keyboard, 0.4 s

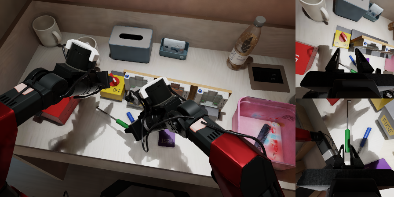R -51 611 254, -66 74 11, 59 42 69, 14. L -134 547 386, 26 76 60, 96 -28 -6, 41. Camera 692, 0 86 51, 100 0 0

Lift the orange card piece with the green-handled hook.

R> d34 r39 s18 k26 e14 j8 x14 L> d18 r31 s69 i21 e24 j11
